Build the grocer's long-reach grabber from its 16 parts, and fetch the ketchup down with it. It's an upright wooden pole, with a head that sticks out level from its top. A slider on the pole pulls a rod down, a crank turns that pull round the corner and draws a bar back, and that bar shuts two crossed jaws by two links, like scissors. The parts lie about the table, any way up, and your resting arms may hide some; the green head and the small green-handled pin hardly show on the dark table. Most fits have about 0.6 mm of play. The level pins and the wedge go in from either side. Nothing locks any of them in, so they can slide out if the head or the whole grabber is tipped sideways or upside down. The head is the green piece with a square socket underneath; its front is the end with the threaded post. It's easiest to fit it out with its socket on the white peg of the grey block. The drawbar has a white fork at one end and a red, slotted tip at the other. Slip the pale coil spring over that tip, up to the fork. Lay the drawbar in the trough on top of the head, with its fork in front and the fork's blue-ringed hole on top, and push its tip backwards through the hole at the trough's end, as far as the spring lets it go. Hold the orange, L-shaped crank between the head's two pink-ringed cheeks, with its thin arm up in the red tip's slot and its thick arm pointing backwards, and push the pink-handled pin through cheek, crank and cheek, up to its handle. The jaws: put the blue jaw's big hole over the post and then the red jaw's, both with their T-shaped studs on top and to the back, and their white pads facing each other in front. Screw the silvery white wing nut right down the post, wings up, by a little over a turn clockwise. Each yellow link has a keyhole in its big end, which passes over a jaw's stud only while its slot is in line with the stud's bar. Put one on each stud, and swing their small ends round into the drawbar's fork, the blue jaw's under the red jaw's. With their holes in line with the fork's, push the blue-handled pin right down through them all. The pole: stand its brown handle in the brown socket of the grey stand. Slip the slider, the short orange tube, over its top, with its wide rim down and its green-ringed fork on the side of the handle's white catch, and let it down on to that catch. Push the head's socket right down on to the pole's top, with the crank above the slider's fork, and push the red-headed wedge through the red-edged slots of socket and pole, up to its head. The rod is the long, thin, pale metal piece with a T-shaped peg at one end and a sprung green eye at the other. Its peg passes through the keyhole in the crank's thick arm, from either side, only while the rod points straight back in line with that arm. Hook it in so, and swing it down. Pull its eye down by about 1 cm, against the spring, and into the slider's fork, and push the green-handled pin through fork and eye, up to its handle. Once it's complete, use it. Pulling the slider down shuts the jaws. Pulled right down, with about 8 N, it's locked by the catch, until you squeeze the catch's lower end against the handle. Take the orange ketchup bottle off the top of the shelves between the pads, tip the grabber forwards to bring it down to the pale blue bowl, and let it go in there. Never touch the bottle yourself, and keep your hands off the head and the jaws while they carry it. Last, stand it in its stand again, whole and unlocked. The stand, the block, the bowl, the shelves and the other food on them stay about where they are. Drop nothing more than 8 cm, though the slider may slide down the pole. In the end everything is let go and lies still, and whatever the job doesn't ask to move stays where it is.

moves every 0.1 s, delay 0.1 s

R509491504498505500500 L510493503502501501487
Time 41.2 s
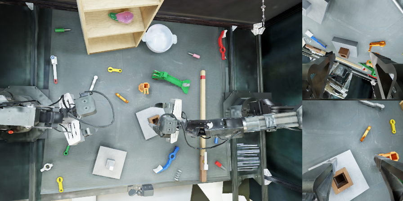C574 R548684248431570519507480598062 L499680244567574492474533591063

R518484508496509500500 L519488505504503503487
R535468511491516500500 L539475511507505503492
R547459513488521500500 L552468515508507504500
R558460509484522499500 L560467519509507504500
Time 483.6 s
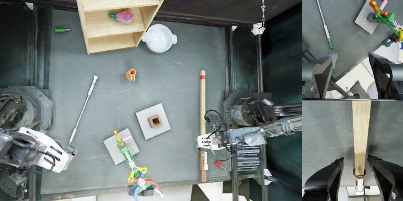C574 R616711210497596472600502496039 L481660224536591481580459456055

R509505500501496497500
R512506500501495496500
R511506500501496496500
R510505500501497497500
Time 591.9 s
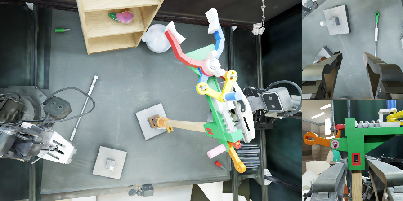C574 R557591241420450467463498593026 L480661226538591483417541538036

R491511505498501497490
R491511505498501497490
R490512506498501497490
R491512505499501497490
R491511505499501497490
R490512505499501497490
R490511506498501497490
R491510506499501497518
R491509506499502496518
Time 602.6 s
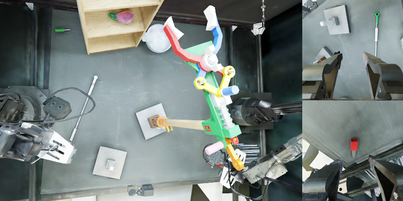C574 R635698191520597489555498584042 L480661226538591483417541538036

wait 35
R501507500501501501500
R502515499502501500500
R505524497503501500500
R507529497504500500500
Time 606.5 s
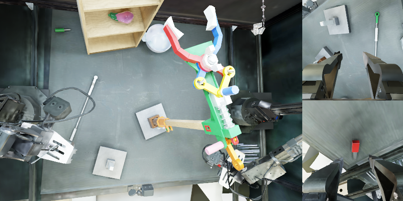C574 R635701190519598490555498583042 L480661226538591483417541538036

R507527499503500500500
R507523500
R505517502
R504513502
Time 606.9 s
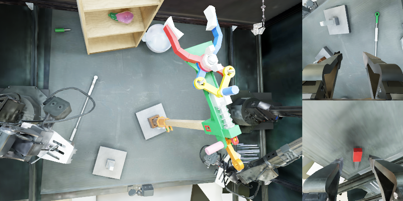C574 R637709189519598493555496583042 L480661226538591483417541538036

R504509502
R504505502
R503503503
R503502503
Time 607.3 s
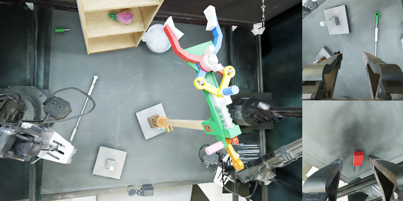C574 R637711189519598492556496583042 L480661226538591483417541538036

R503502503
R503502503
R503502503
R503502503
R502501502
hold
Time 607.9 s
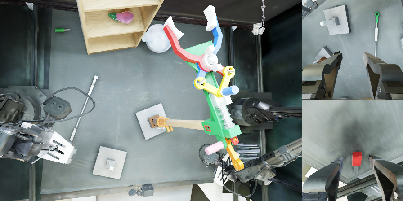C574 R637711189519598493556495583042 L480661226538591483417541538036

hold
hold
R501500500500500500464
R501500500500500500464
R500500499500500500478
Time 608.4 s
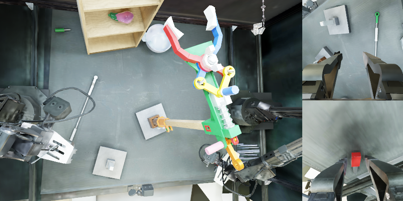C574 R638712190519598493555495583029 L480661226538591483417541538036

R500500500500500500492
R500500500500500500492
R500500500500500500492
hold
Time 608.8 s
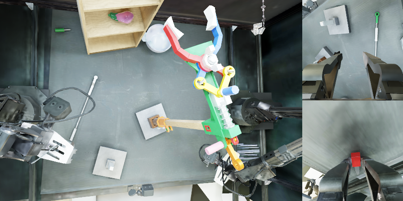C574 R638712190519598493555495583015 L480661226538591483417541538036

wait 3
R500496500 L510496492499505494507
R500491500 L519493485498510489507
R498479498499500501490 L533486473497518479500
R496468495 L543479464497524472500
R486460481491503506490 L547473460498525467500
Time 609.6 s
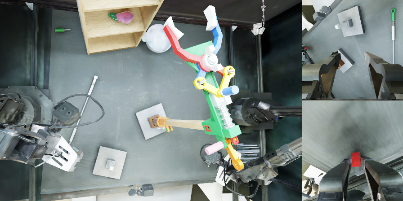C574 R638710190520598494555494583014 L487658222547585477428552545042

R477458469484505510490 L547470461499523465500
R466456458477508514490 L544464465500520463500
R458455452473510516490 L543460468501518461500
R453450454472511518490 L541455474503513459500
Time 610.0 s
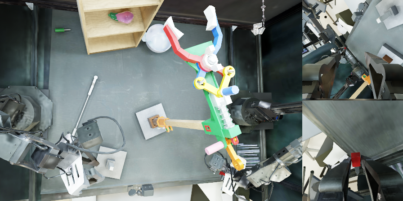C574 R632696180509596475559516579014 L507645208572556459478575563043

R451445457472511519490 L540452478504509458500
R452440464473511519490 L538450486507504457500
R452436469473512519490 L533455491507505461500
R466454481482509513490 L522467496505501472500
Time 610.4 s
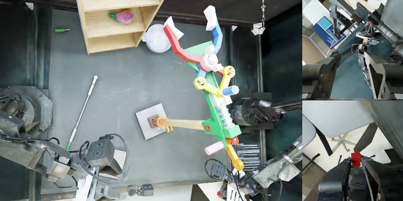C574 R618679166486583446561550562014 L522629201586519453522570568043

R481474491491505507490 L512480501503496485500
R477464492488506509490 L519474508503489481500
R465444488481510514490 L529463513504484472500
R457428490477513518490 L538459524507477467500
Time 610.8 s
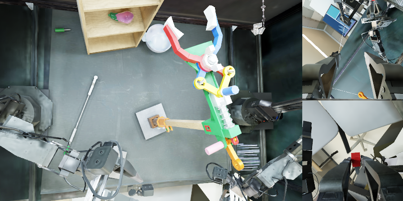C574 R612671162476574438559562551014 L527622202589504455536556575043

R457424494477514518490 L540458534508473466500
R459420501478514519490 L536468541511470472500
R461420506478514519490 L533475548512466475500
R465420513479515518490 L527483553513464480500
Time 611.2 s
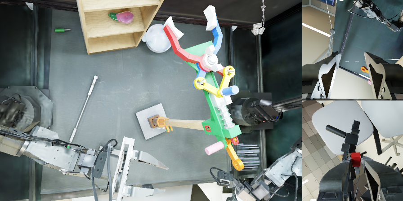C574 R598646159451546426550584520014 L543612213595471484524527593043

R467420518479516517490 L521489554512463484500
R470419524479516518490 L514492550512466488500
R473420529480517518490 L508494546511468490500
R476421535481518517490 L503495536508475493500
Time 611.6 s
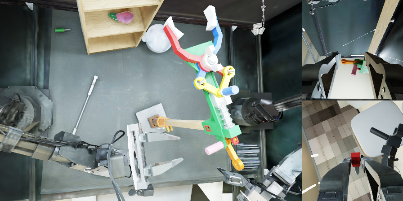C574 R588622164433518428534593491014 L550611231588456517485507599043

R478423540481519516490 L499495528505481494500
R482427545480519514490 L497493516502490496500
R484429549481520514490 L497492509500496497500
R488433554483521514490 L497490504499499497500
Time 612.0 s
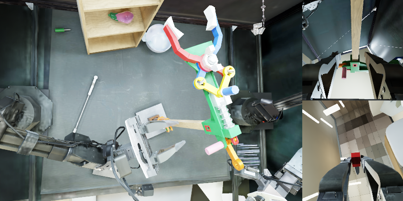C574 R582599176418491443514593465014 L551612238582451530466501594043

R490436558484522514490 L498491503
R494441562484523513490 L498491503
R496445566484524512490 L497490503
R500451570485526511490 L497490503
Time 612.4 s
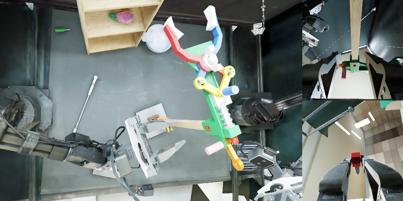C574 R579580195410470469490585447014 L551613238582451531465501594043

R502456572487528509490 L497489503
R505466575488531506490 L497490503
R507472577489533504490 L497490503
R506487575493536498490 L497490503
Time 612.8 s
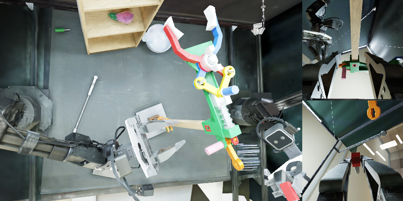C574 R579568219408461505465574443014 L551612239582451531465501594043

R506498573495539492490 L497490503
R503515560501538484490 L497490503
R499527547505537478490 L497490503
R498535533509533473490 L497490503
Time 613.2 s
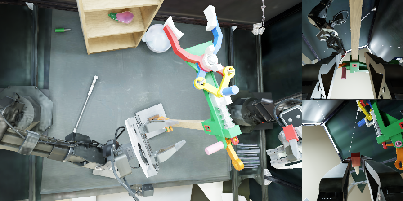C574 R580570242416472546453579461014 L551612239582451531465501594043

R498539525510530470490 L497490503
R501539519510527468490 L497490503
R503539515510525467490 L497491503
R497528508507518475490 L497493503
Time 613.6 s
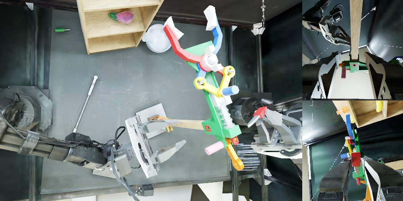C574 R580585250431494572478597487014 L551612239581451531465501594043

R491518503505513482490 L498494502
R487507500502507491490 L499496500
R486501499501504497490 L499497500
R490497500 L499498500
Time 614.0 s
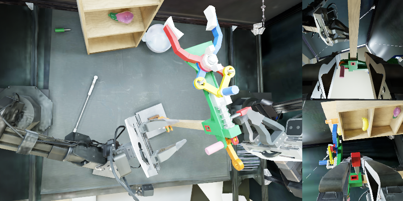C574 R578593251440504580498600494014 L551611239581450531465502594043

R495496501 L499498500
R498495502 L499498500
R498495503 L499498500
R498495502 L499498500
R499495503 L499498500
R499495503 L499498500
R499495503 L499498500
R499495503 L499498500
R499495503 L499498500
R499495503 L499498500
R499495503 L499498500
R499495502 L499498500
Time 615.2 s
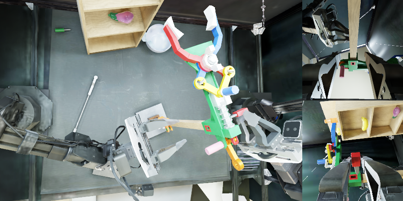C574 R576593250442504581498600494014 L551611239581450531465502594043

R499496501 L499498500
R499497500 L499498500
R500499501 L499498500
L502496501
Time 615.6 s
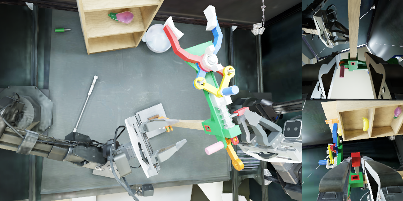C574 R576592251442504581498600494014 L550611239581450531465502594043

L506495502
L512492505
L516490506
L520491506
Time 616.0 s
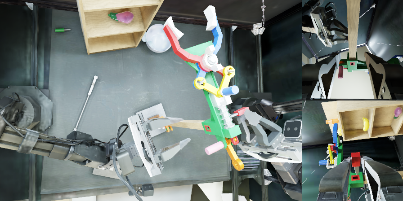C574 R576592251442504581498600494014 L552608240580449531465503594043

L522493505
L519495504
L515496503
L510500501
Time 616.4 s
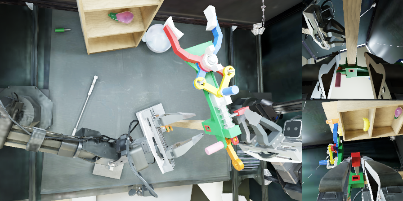C574 R576592251442503581497600494014 L558604243580449532465503594043

L506502499
L504504499
L503505498
L502503499
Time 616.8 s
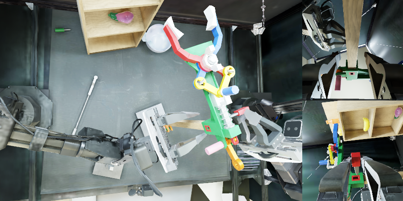C574 R576592251442503581497600494014 L560603244580449531465503594043

L502502499
L502502499
L502502499
L501502499
L501502499
L501502499
L501502499
hold
L501502499
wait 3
L500500500500500500464
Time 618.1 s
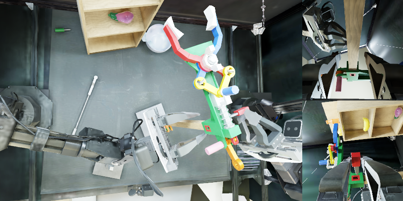C574 R576592251442503581498600494014 L560604243580449531465503594043

L500500500500500500464
L500501500500499500477
L500500500500500500492
L500500500500500500492
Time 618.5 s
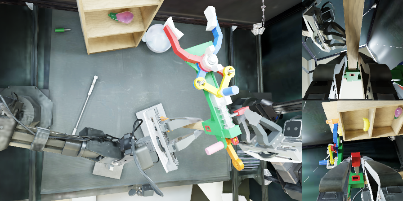C574 R576592251442503581498600494014 L560604243580449532465503594016

L500500500500500500492
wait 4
R498498499
R496498497501499499490
R494497496
R493496496
R493497496
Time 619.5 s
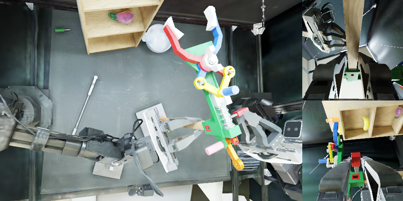C574 R575591250441503581499600495014 L560604243580449532465503594016

R494498498
R496499499
R497499500
R498499500
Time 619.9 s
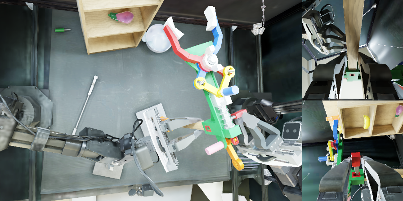C574 R573591249441503581499600495014 L560604244580449532465503594016

R498498501
R498498501
R499498500
hold
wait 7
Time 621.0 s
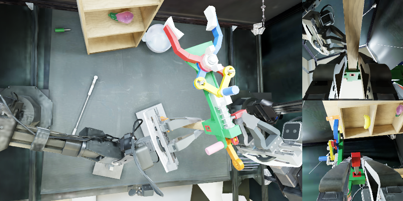C574 R573591249441503581499600495014 L560604244580449532465502594016

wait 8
R499501500
R496501498
R494500498
R493500498
R493500497
R492500497500500499490
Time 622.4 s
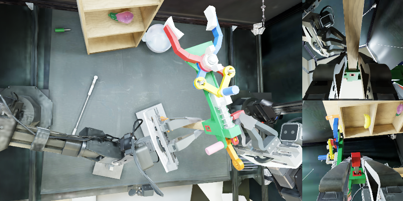C574 R571591249442503581498600495014 L560604244580449532465502594016

R493500498
R495500498
R497500499
hold
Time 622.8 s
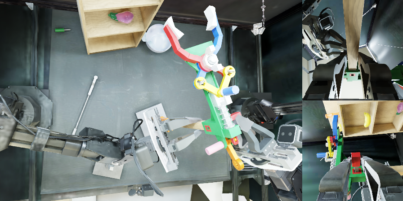C574 R569591248442503581499600496014 L560604244580449532465502594016

hold
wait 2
R498500499
R497500498
R495500498
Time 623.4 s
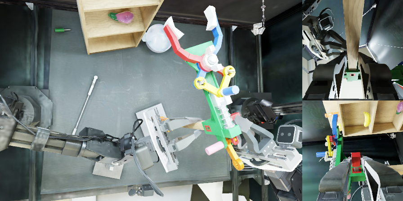C574 R569591248441503581499600495014 L560604244580449532465502594016

R493500498
R492500498
R492499498
R492499498
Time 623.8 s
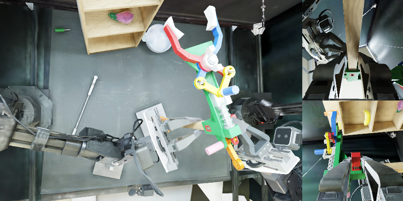C574 R566591247441503581499600496014 L560604244580449532465502594016

R492500497500499500490
R493500498
R495499499
R497499499
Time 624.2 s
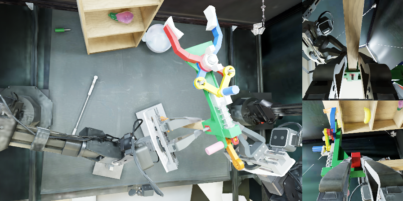C574 R564591246441504581500600495014 L560604244580449532465503594016

R497500499
R497499498
R497499499
R497499499
R497499499
R498499499
R497499499
R497499499
R498499499
R497499499
R497499499
R497499499
R497499499501499500514
R498499499501499500509
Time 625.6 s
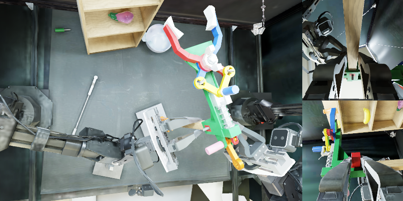C574 R564591246442504581500600495015 L560604244580449532465503594016

R498499499501499501506
hold
hold
hold
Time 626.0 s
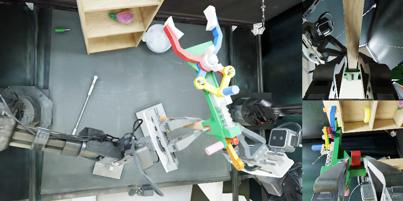C574 R563591246441503581500600496023 L560604244580449532465502594016

hold
hold
hold
hold
hold
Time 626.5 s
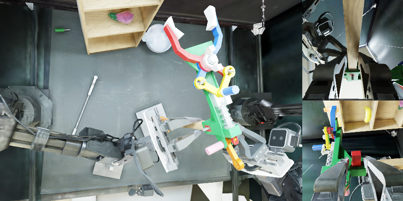C574 R563591246441503581499600496023 L560604244580449532465502594016

hold
hold
L500500500500500500518
L500500500500500500518
L500500500500500500513
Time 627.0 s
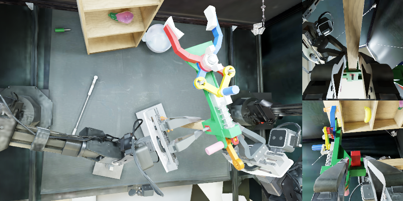C574 R563591246441503581500600496023 L560604244580449532465502594025

hold
hold
hold
R502500497 L496503498
R504500494 L492505497
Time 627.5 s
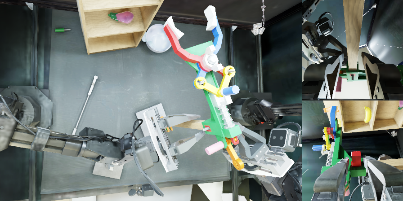C574 R563591246441503581499600496023 L560604244580449532465502594032

R509500486 L482513492
R515499479 L473519486500502501500
R515500476 L474522474502508504500
R514499478 L478524468504513507500
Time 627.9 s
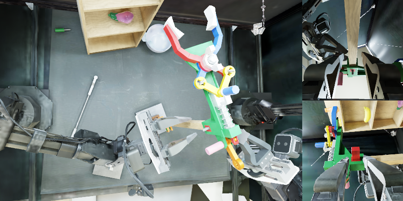C574 R567591241441503581499600496023 L555608241581450531465502594032

R508499487 L486531457508520512500
R503500493 L490536449510525515500
R500500497 L489546446511527519500
R499500498 L485552447511528522500
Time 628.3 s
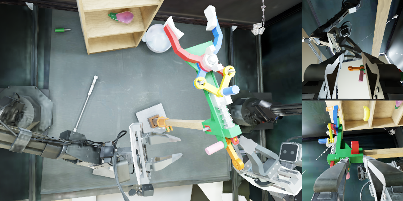C574 R570590237440503580499600496023 L552619226592461507489490599032

R499500498 L481561457508525526500
R498500498 L480568467506522529500
R499500498 L478572482501515533500
R498500498 L478575496498510536500
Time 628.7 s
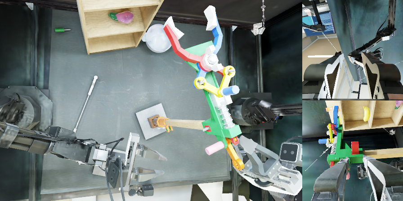C574 R570590237441503580499600496023 L549637212597487479519484597032

R498500498 L477575512494502539500
R498500498 L476574524492496540500
R498500498 L472567531489490540500
R498500498 L468563536488485540500
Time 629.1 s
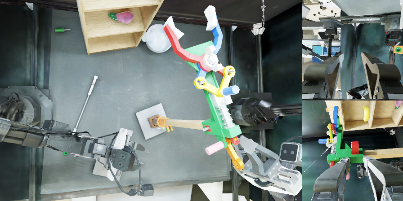C574 R570590237441503580499600496023 L541665214590533472527507596032

R498500498 L464557539485483539500
R498500498 L474536526489488526500
R498500498 L485517512497491512500
R499500498 L480522515496487517500
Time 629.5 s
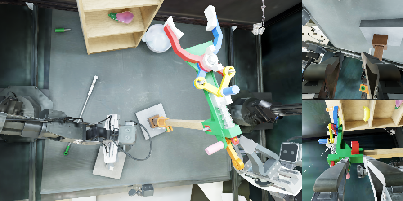C574 R570590237441503580499600496023 L532681224576561478505527596032

R499501498 L467532526494479526500
L456539538494473534500
L451534543495470534500
L450528538493470532500
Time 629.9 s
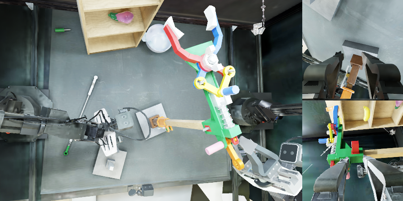C574 R570590237441503580499600496023 L523690231562577487475535590032

L447522532493468531500
L445519530494466531500
L444512527496466530500
L443508524497466529500
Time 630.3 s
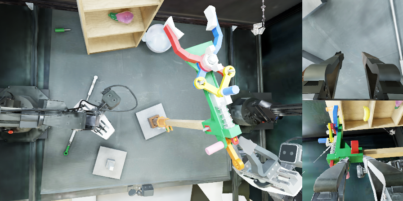C574 R569591237441503581499600496023 L503699244527596499426522564032

L453503518498471523500
L463501512499478518500
L478500506499488511500
L488501502499495505500
